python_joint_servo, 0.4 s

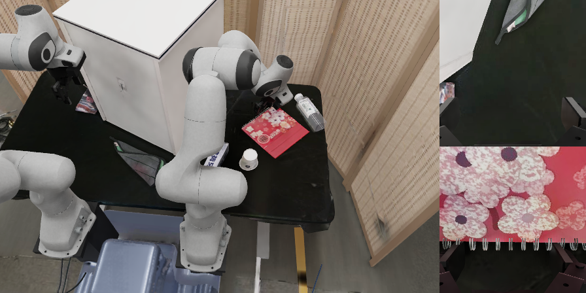R joints -1 38 -19 -112 42 147 37, 582 -447 16, 12 14 -98, -73 69 1, 70. L joints -1 -42 0 -153 0 113 46, 331 243 324, 2 0 -100, -100 3 -2, 85. Camera -442 -343 1200, 56 5 -83, 9 -100 0
right.servo_j([-0.016, 0.663, -0.334, -1.963, 0.729, 2.560, 0.641])
right.gripper.move(0.070)
left.servo_j([-0.010, -0.725, 0.000, -2.672, -0.006, 1.964, 0.805])
left.gripper.move(0.085)

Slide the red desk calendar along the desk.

right.servo_j([0.017, 0.651, -0.398, -2.008, 0.682, 2.573, 0.724])
